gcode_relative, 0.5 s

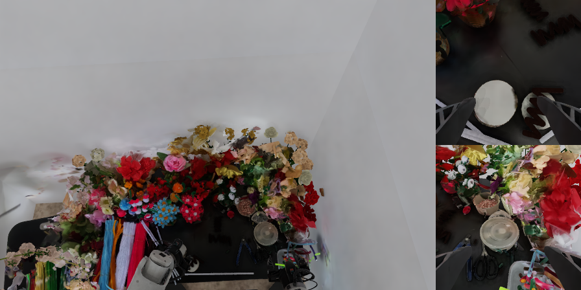R 255 -213 173, 81 9 -58, 14 -99 3, 82. L 311 174 76, 37 -25 -90, -57 -82 -1, 72. Camera 28 1 1495, 47 0 -88, -5 -100 -2

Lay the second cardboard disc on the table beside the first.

T2 G91 G1 X11.3 Y9.9 Z-2.3 A-3.7 B-3.6 C18.0 S72.6
